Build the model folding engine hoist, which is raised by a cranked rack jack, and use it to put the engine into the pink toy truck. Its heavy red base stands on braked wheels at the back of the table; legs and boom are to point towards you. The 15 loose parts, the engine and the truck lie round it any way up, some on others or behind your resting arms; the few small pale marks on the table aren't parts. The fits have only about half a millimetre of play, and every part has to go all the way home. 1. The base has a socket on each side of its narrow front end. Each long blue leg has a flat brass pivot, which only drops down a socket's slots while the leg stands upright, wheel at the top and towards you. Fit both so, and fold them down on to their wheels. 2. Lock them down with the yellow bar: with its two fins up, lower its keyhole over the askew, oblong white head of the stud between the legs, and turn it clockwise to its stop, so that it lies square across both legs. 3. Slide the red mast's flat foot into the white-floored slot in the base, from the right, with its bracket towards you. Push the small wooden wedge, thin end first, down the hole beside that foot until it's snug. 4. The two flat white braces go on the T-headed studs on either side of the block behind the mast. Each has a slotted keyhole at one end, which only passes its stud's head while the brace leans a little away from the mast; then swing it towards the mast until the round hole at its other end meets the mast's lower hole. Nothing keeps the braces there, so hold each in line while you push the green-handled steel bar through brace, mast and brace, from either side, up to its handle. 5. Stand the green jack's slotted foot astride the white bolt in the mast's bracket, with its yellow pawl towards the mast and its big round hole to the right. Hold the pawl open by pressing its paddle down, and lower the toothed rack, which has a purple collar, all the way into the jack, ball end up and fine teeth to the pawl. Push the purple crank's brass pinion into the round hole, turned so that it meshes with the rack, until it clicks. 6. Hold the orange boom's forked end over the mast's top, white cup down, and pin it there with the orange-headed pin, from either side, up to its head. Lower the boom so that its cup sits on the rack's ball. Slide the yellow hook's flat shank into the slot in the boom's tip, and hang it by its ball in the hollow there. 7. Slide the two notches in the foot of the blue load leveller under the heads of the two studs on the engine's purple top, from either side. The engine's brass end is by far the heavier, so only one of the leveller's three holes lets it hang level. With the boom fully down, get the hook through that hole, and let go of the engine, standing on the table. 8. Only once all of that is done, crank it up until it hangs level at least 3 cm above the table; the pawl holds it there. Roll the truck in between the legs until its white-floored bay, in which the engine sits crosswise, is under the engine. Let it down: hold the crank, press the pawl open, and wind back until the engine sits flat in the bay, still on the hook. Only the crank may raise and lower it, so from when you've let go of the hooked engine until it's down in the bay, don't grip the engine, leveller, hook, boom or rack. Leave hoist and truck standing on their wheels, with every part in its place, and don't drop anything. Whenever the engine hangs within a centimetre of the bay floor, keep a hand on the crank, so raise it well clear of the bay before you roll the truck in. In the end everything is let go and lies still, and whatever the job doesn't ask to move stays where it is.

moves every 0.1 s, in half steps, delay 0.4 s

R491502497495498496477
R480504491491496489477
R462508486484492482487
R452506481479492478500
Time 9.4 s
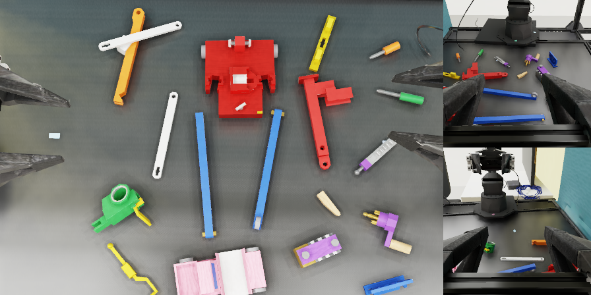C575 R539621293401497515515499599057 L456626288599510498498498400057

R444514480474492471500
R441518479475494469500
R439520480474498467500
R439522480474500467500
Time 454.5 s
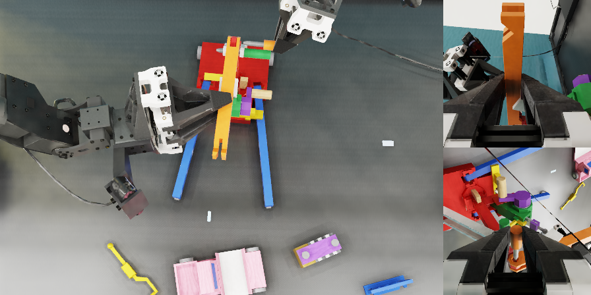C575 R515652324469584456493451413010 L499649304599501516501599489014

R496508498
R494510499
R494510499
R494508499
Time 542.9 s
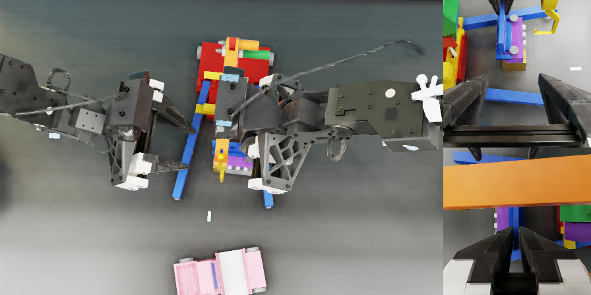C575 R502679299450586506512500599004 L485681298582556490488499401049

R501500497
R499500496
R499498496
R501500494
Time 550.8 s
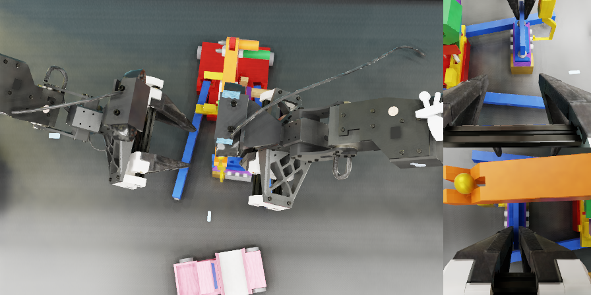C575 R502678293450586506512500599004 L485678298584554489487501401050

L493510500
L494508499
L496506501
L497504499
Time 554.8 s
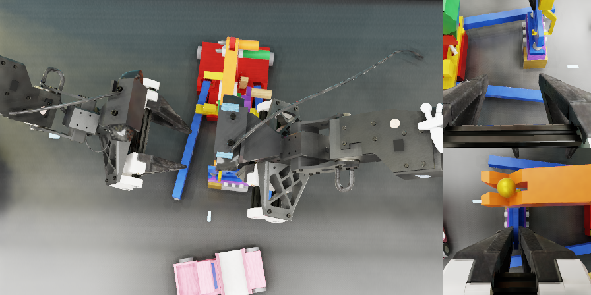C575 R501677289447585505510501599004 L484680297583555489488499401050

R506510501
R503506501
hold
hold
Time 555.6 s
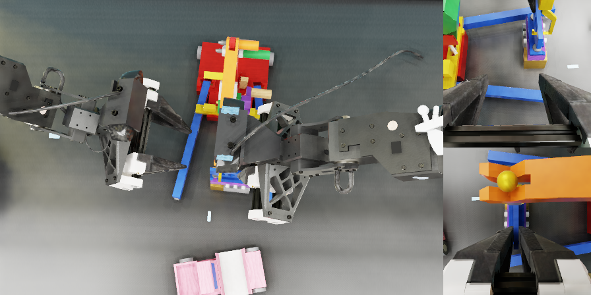C575 R502679289448586505510501599004 L484680297583555489488499401050

R500502500500500500508
R500502500499500498505
hold
hold
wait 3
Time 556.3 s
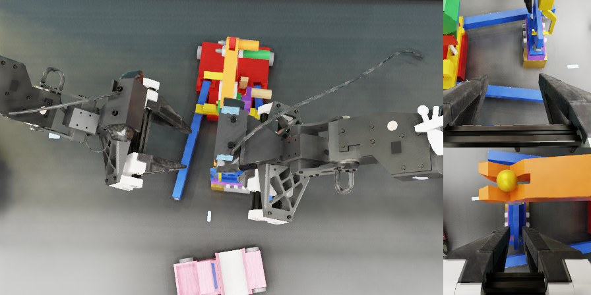C575 R502679289449586504510501599012 L484680297583555489488499401050

hold
hold
hold
hold
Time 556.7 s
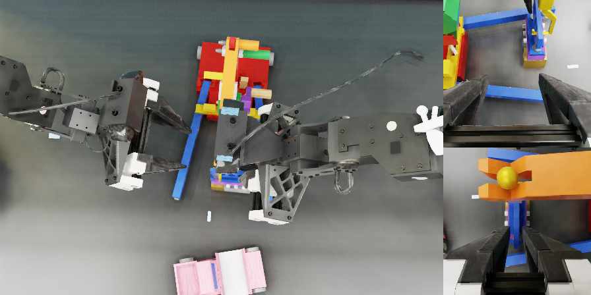C575 R502679289449586504510501599012 L484680297583555489488499401050

R498496501
hold
R498496501
R498496501
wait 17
R507482500500500500518 L497496499499500496500
R516466499501500502518 L496488498498502489500
R533458510502502503510 L492478498494500480500
R541458523503506505500 L485472503492498474500
R555482543507508507500 L478464507494496468500
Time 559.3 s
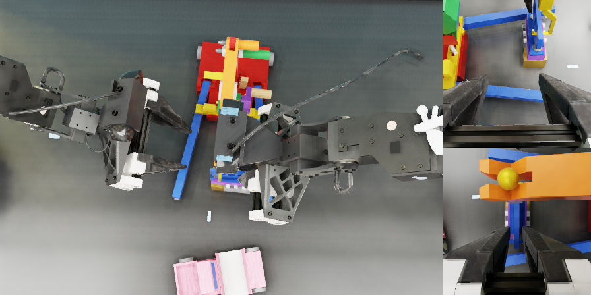C575 R502679288449586504510501600016 L484679297583555489488499401050

R560500563509512511500 L476460511494494466500
R543510548508508509500 L483470511496494476500
R547518546509508511500 L483478511498494482500
R554522546510508512500 L480478510498494482500
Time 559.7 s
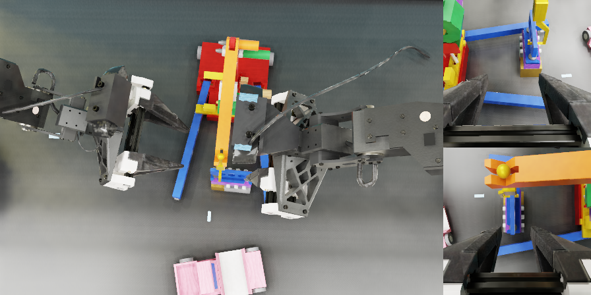C575 R506670291445583506512500599029 L483675297589543487487498401050

R563524557511510517500 L480476513500492481500
R556524564511508524500 L477476513500492481500
R547524560511504528500 L479480511501492483500
R533522540508500519500 L485486510501494487500
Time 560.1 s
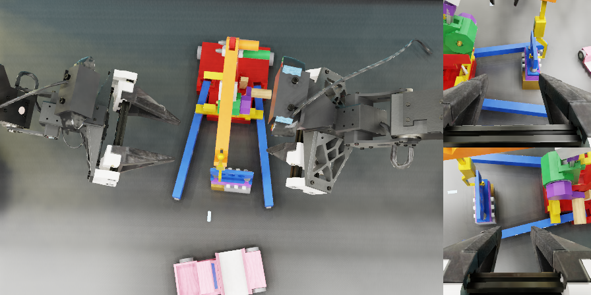C575 R513669300438578514518496598029 L480669298595529489489497401050

R511516531504494521500 L490498507501496494500
R496516524504490524500 L492504503
R498520518502490518500 L494504502
R497524509498490511500 L494506502
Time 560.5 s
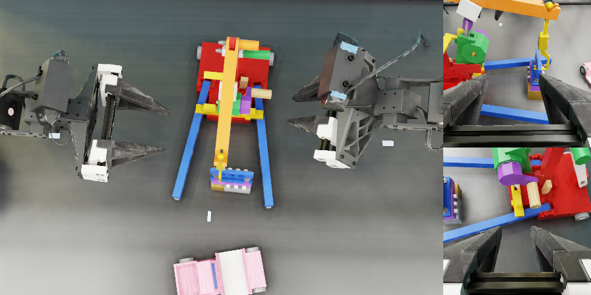C575 R521670311427565523524493597029 L477664300598517492493498400050

R492526505497490509500 L494506502
R489524502494490509500 L497504502
R491522504494492509500 L498504501
R494518502496494505500 L497504499
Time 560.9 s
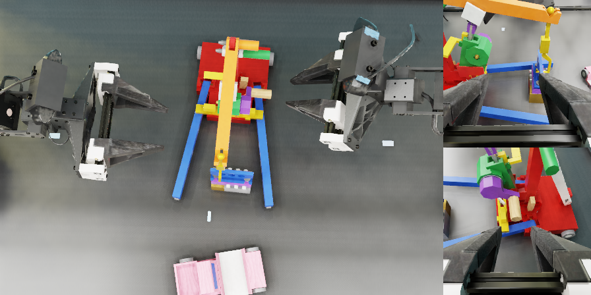C575 R519668316417552521521493598029 L477664300599515493493498400050

R489514502494494506500
R488514500494492506500
R488516503494490509500
R492514503496494505500
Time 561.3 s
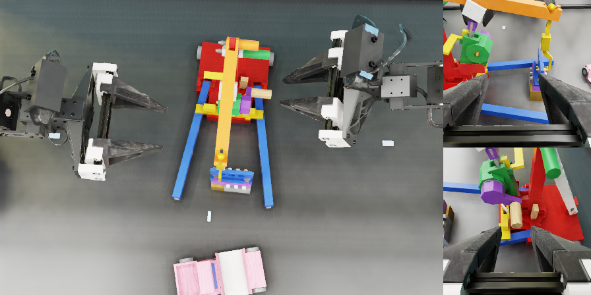C575 R517670317413546516516496599029 L476664301599516494494498400050

R498514501
R502512499
R502514499
R502516496
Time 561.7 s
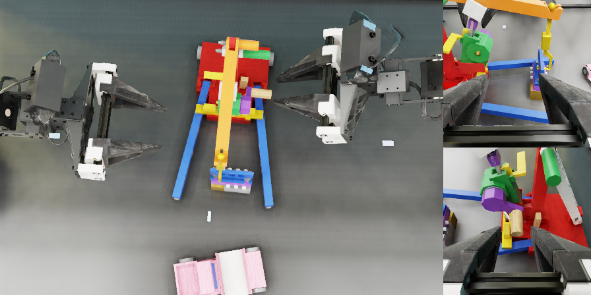C575 R515670317410541511511498599029 L476665301599516494494498400050

R501514497
R502512499
R502506499
R503504501
hold
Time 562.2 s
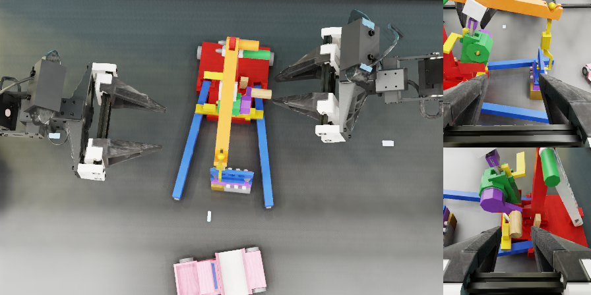C575 R514670318409541510510499599029 L476665301599516494494498400050

R502504499
R493508500
R486512497
R484506498
R482504495
R481504496
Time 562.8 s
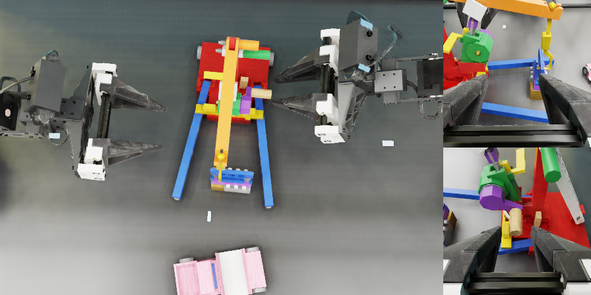C575 R514672318410542510511500599029 L476665301599516494494498400050

R479504497
R484500498
R483500497
R481502496
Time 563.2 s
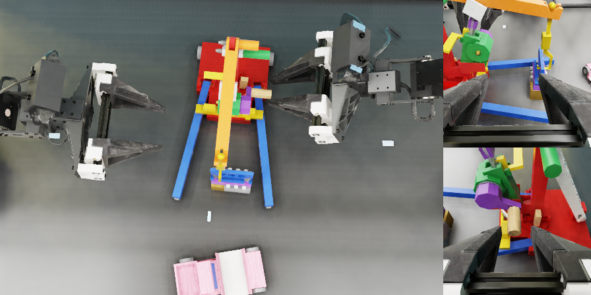C575 R513674318410542511512500599029 L476665301599516494494498400050

R483502497
R486498497
R491498497
R492496495
